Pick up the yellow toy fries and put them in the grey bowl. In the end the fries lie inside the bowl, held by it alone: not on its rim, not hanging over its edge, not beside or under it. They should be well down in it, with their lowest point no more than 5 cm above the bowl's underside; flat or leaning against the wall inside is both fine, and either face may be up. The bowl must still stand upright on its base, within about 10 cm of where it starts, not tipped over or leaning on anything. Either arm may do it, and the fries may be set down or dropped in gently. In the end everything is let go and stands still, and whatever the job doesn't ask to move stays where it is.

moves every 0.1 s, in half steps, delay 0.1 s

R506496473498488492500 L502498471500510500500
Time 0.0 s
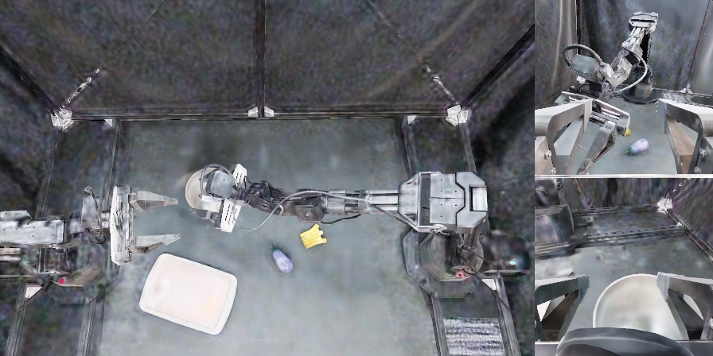C569 R462714322411541523477505403065 L463680298599500515485509598066

R513490450498474483500 L505498443500522500500
R522482437498468478500 L505496418501530498500
R527464437500468479500 L504494412501532498500
R518458455501478489500 L501496438501524498500
R524458458502478488500 L496494442501522498500
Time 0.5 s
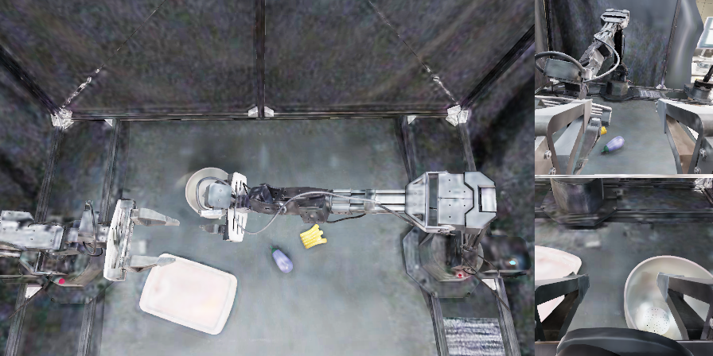C569 R468717310418556504499506400065 L463680283600500496504510599066

R534460457503474483500 L495496440501522498500
R549460454504472477500 L492494429501526498500
R557464456505472475500 L491494435501526498500
R566470464506474473500 L494496462501514498500
R570472471507476472500 L497498485501506498500
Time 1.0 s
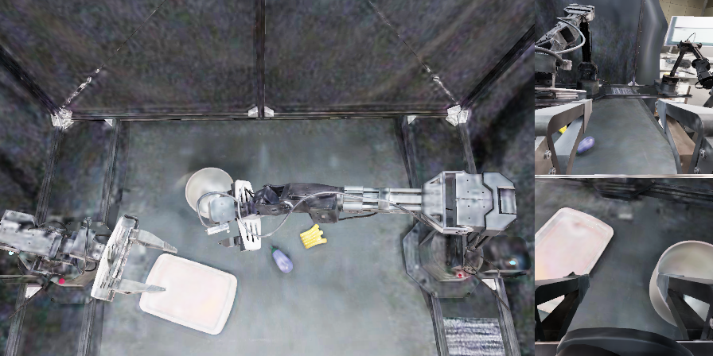C569 R478715302430571491518506402065 L462679272598499482518510598066

R576474479508478470500 L499498493
R581480484509482468500 L500498496
R553478491506490481500
R555480497508490482500
R566486501508490477500
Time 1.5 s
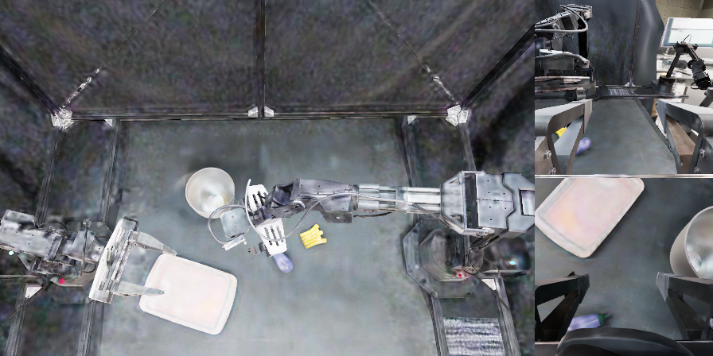C569 R494715298450586487534505406065 L461679271598498481519510598066

R559488501506492481500
R564496502508494477500
R573500505510494474500
R567500504508494477500
R567506508508496477500
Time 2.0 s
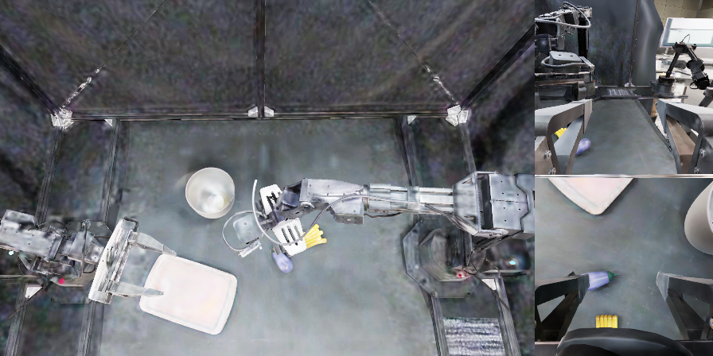C569 R509715299470595490542504409065 L461679271598498480520510598066

R574512512510498474500
R569514512509498475500
R566526510508498477500
R566536510507498479500
R563542510507498479500
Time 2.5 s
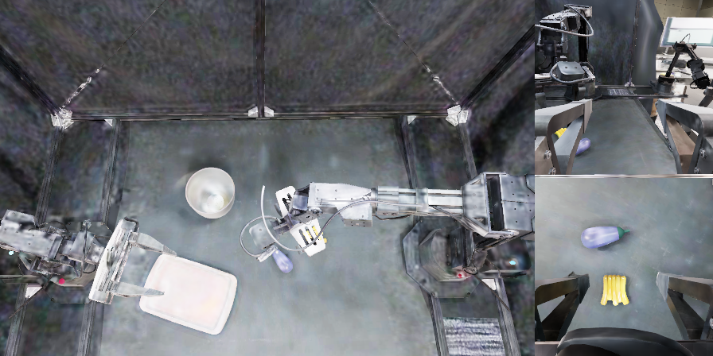C569 R524721302488599497545502411065 L461679271598498480520510598066

R552544509507498483500
R538544506506500490500
R530540503504500493500
R524534502
R513520501
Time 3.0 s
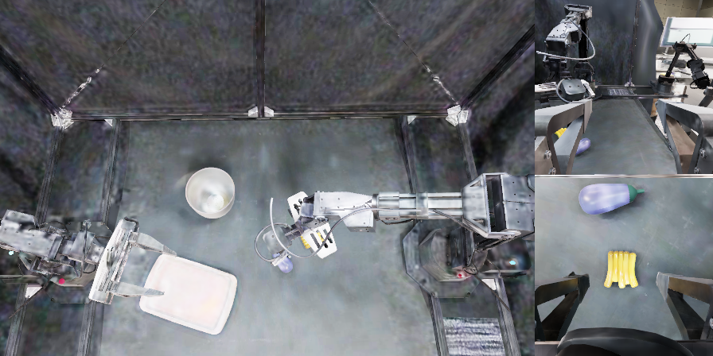C569 R533730303497600500546502411065 L461679271598498480520510598066

R509518500
R509520500
R509520500
R509520500500502496500
R510520499
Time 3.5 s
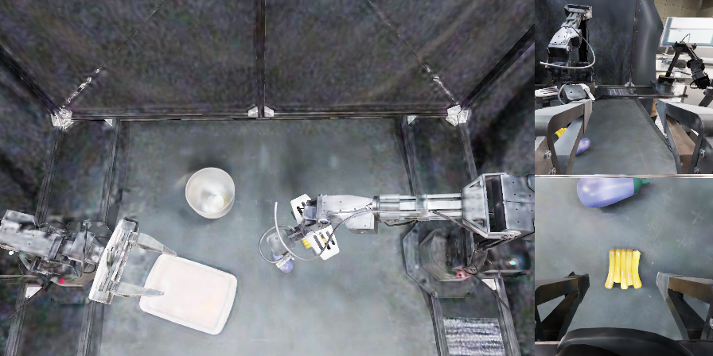C569 R534734303497600501546502411065 L461679271598498480520510598066

R509520500
R509520500
R506516501
R504510500
R506508501
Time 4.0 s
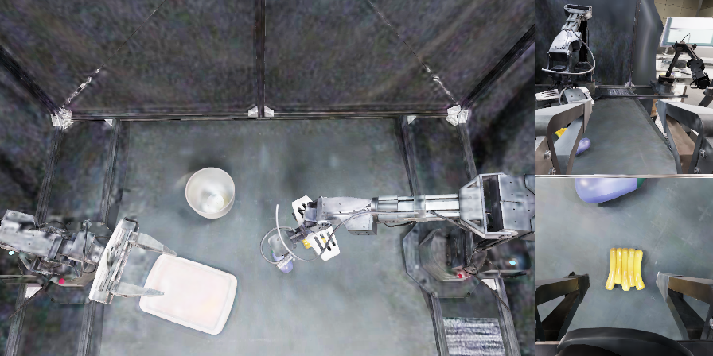C569 R535736303497600501546502411065 L461679271598498480520510598066

R506506501
R504506500
R504506500
R504506500
R504506500
R504506500
R504506500
R503504502
R504506500
R504504500
hold
R504504500
R507526504
R507542504498502495500
R509546505498502495500
R506540506
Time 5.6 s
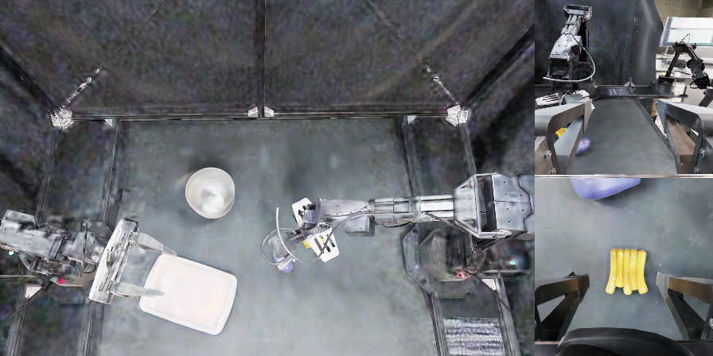C569 R536742303499600500546501411065 L461679271598498480520510598066

R505534507
R503528506
R503522506
R503520506
R504520509
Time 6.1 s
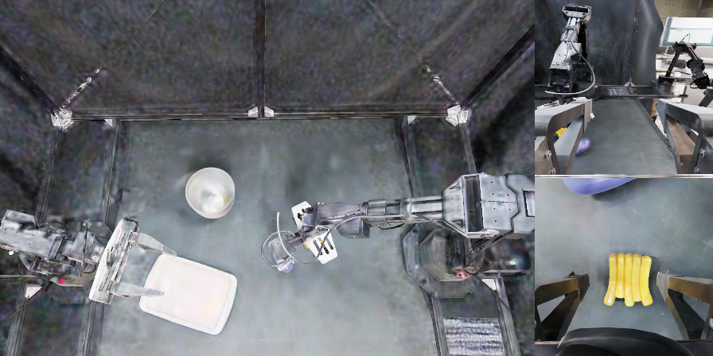C569 R536747303500600500546500411065 L461679271598498480520510598066

R503520506
R505520507
R505514507
R503508506499502497460
R503506506501502498460
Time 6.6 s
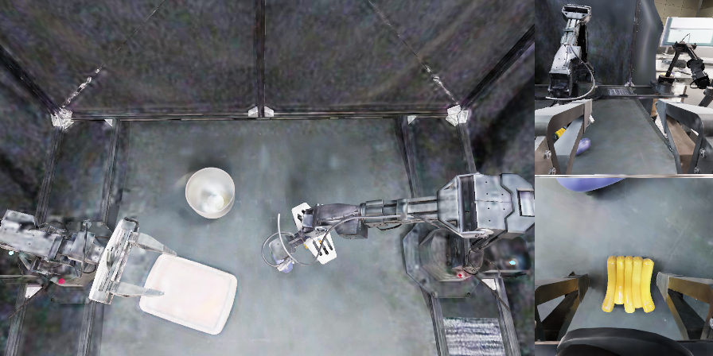C569 R537750303500600500545500411052 L461679271598498480520510598066

R503506506501502498460
R504502509501502498460
R503502506501502498460
R503502506501502498460
R503502506
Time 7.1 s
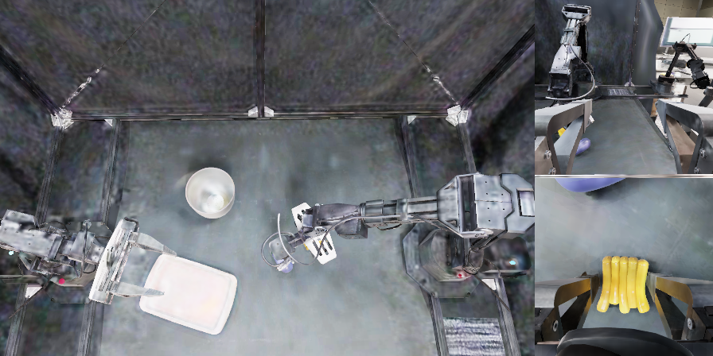C569 R537750303500600500545500411044 L461679271598498480520510598066

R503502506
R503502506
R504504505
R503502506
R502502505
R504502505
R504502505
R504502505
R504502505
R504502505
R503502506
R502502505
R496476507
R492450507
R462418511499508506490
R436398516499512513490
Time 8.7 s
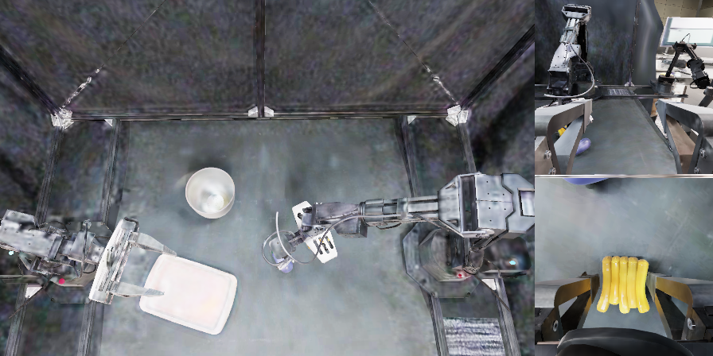C569 R537746304503600501545499411044 L461679271598498480520510598066

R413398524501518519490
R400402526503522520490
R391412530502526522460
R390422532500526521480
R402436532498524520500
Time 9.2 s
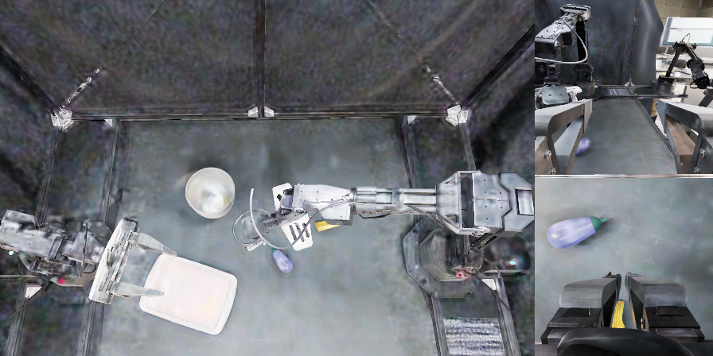C569 R516727309491600502528505404000 L461679271598498480520510598066

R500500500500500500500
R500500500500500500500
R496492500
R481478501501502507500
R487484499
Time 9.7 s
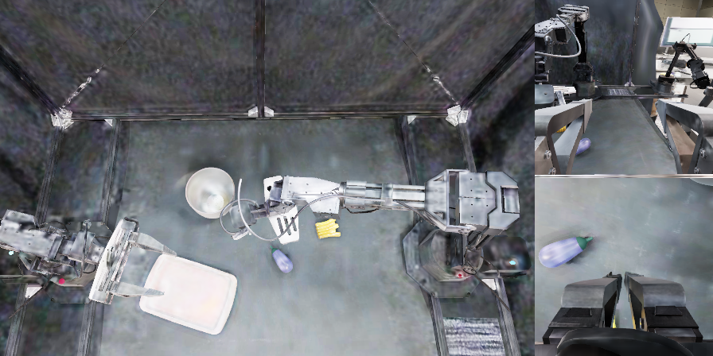C569 R514727311491600503524505403000 L461679271598498480520510598066

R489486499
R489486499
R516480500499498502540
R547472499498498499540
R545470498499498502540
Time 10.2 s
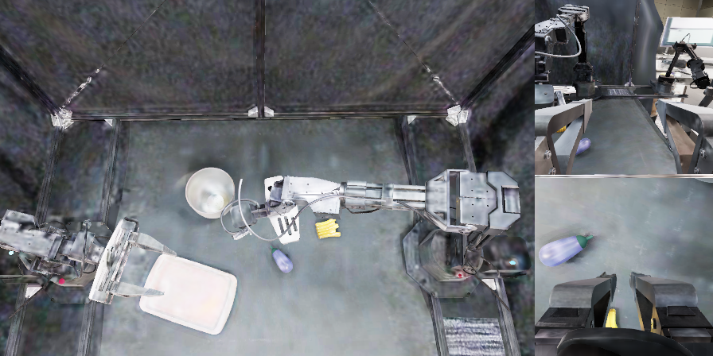C569 R516727311493600503525504403020 L461679271598498480520510598066

R553474500499498502535
R564480500498498499522
R569480500498498499509
R570496498
R572512495498498499500
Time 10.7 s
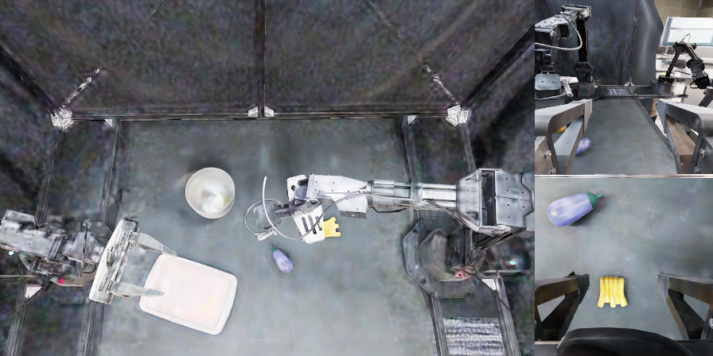C569 R530725311496600502526503403065 L461679271598498480520510598066

R562516496498498499500
R547524494
R533530498497500501500
R524530498
R519524499
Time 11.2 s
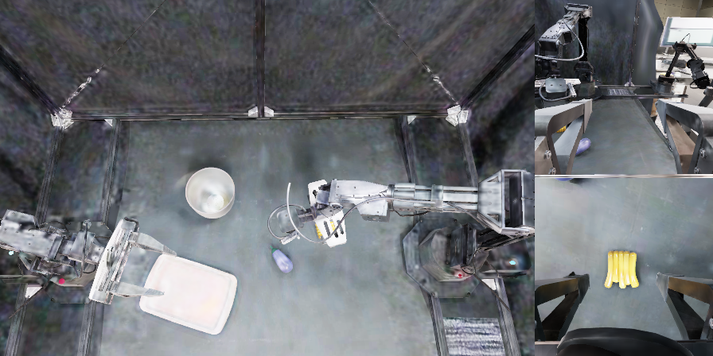C569 R543732310500600501526501403065 L461679271598498480520510598066

R512518500
R505516498
R500512500
R500510500
R500512500
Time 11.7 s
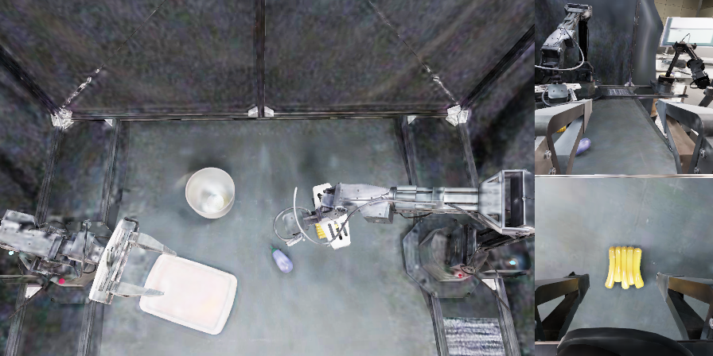C569 R545736310499600501526501403065 L461679271598498480520510598066

R503514499
R500514500
R500508500
R500506500
hold
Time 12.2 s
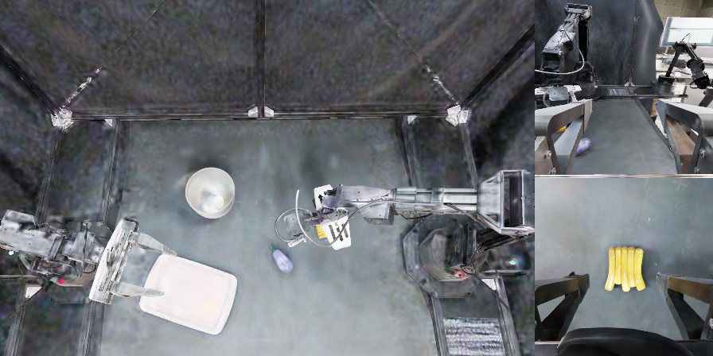C569 R546738310498600501526501403065 L461679271598498480520510598066

hold
hold
hold
hold
hold
hold
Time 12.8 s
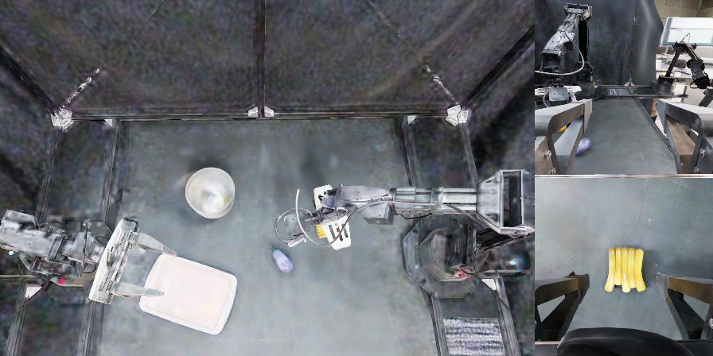C569 R546738310498600500526501403065 L461679271598498480520510598066

R499520497499502497500
R502534497500504496500
R503538495500506496500
R500534496
R500530496
R500524496
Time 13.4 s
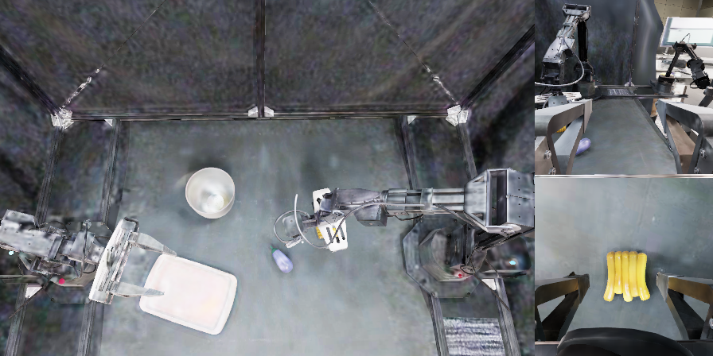C569 R546745310500600500523500403065 L461679271598498480520510598066

R500520496
R500516496
R501516494
R501516494
R501516494
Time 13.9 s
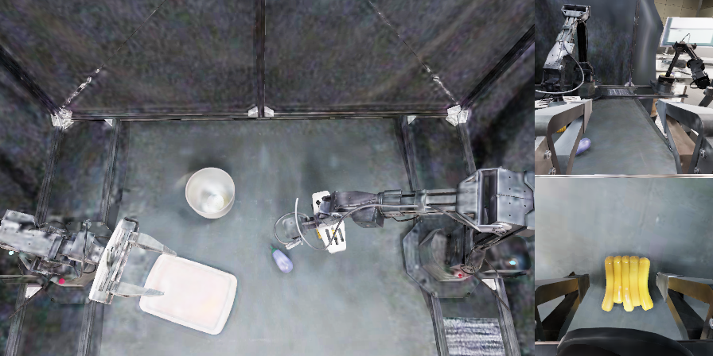C569 R546750310500600500523500403065 L461679271598498480520510598066

R499510493500498500460
R501508494501498498460
R502506497501500498460
R503504495499498497460
R503504495499498497460
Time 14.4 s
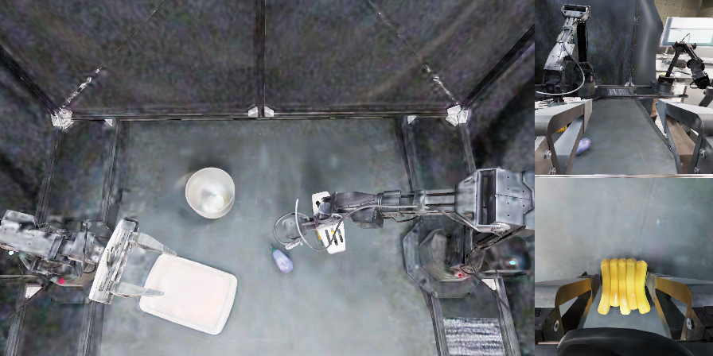C569 R546750309499600500523500403043 L461679271598498480520510598066

R502506497499500497460
R502506497
R503504495
R503504495
R502506497
R503506495
R505506496
R503506495
R505506496
R505506496
R505506496
R502504497
R505506496
R505506496
R505506496
R499484497
R497462498
R469430506502502504490
R443406511503506511490
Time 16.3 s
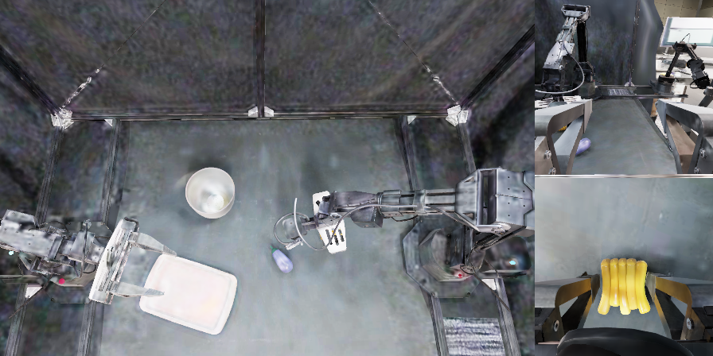C569 R546746309502600500522499403043 L461679271598498480520510598066

R419400516503508515490
R403402521505510516490
R393408522504514518490
R392418524505514516490
R399432523503514515490
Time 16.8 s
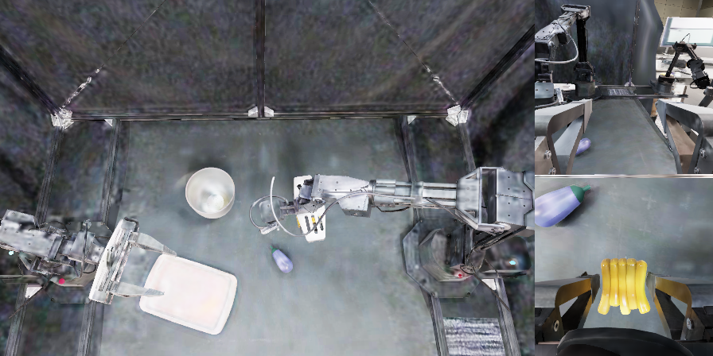C569 R526728313492600502514503401043 L461679271598498480520510598066

R410442520503512515490
R418446518503512515490
R446462513503508511490
R445464515501508510490
R433456517502510513490
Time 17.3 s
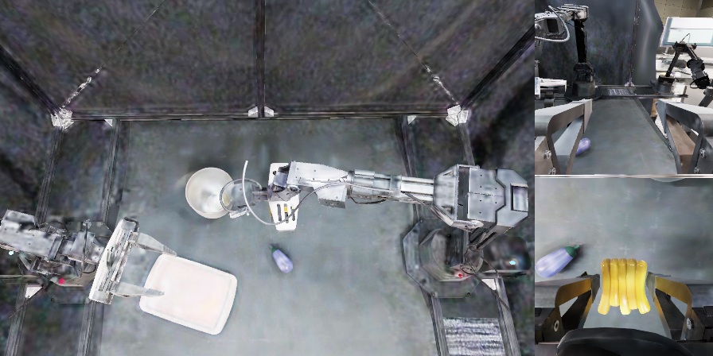C569 R511721317486599504507505400043 L462679271598498480520510598066

R420452519502512517490
R416452522502514517490
R416452522502516517490
R418454523502516517490
R445462515501510514490
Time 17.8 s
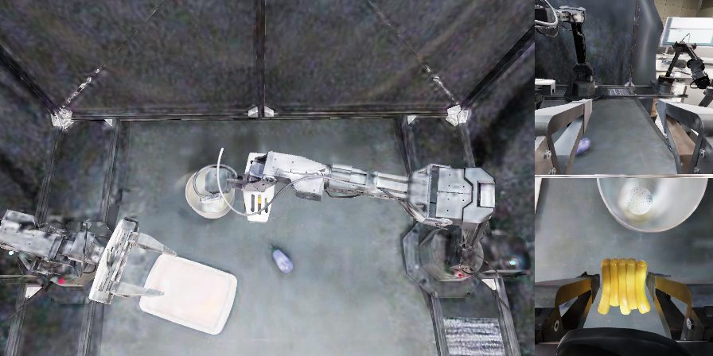C569 R494715320477597506497505400043 L462679271598498480520510598066

R444464517501510514490
R431460521501512519490
R418458523502516522490
R424460521500516521490
R433464517501514519490
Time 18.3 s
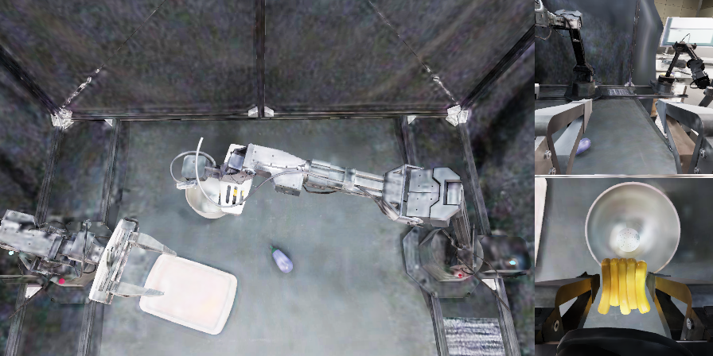C569 R480712324469595508488504401043 L462679271598498480520510598066

R444466514500512516490
R454468516501510514490
R470468508502506513490
R475470507502506513490
R475472507500506512490
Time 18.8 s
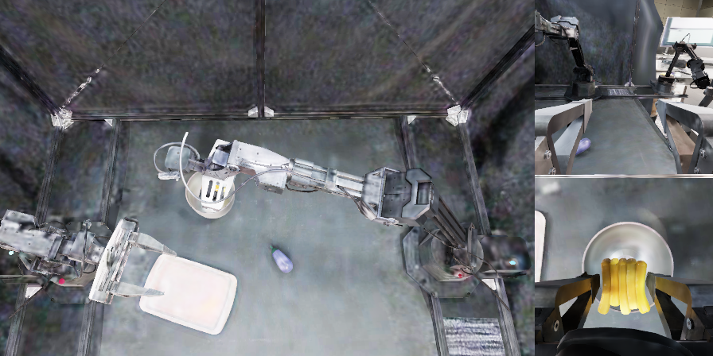C569 R472712326464593509482503402043 L462679271598498480520510598066

R475476507500506512490
R477474508500506512490
R480474507500506512490
R478472506500506512490
R478472506500506512490
